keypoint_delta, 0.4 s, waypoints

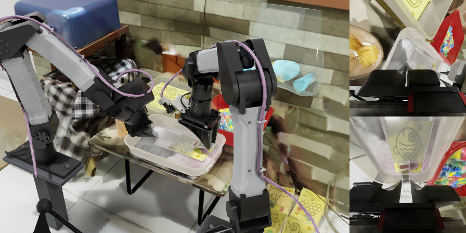R 107 658 862, -2 100 1, 53 0 85, 26. L -61 680 936, 42 67 61, 85 -53 0, 0. Camera 721, 1 55 83, 100 -1 0

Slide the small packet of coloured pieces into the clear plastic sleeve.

R513496489481498515476499508 L506480500508492500510494500
